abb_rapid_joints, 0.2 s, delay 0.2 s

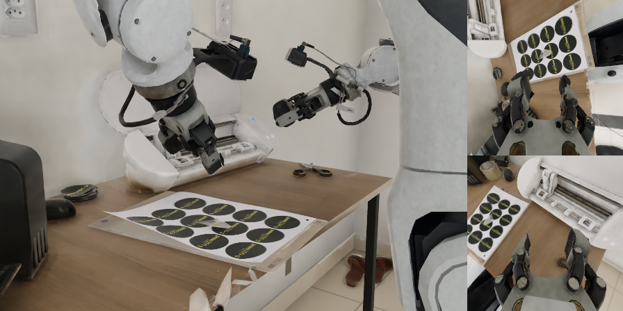R joints -104 -67 104 -118 -59 -35 39, 401 -236 139, 72 51 -47, 58 -82 0, 71. L joints 137 44 -99 -126 49 4 9, 298 150 152, 19 -63 -75, -92 14 -36, 54. Camera -135 665 310, 57 -79 -23, -81 -59 0
T_ROB_R: MoveAbsJ [-104.0,-67.4,103.6,-118.4,-59.1,-34.9,39.4], vmax, fine, tool0;
T_ROB_R: g_MoveTo 71.3;
T_ROB_L: MoveAbsJ [136.9,43.9,-99.2,-126.0,48.9,3.9,9.1], vmax, fine, tool0;
T_ROB_L: g_MoveTo 54.1;

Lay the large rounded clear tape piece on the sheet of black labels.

Stop;
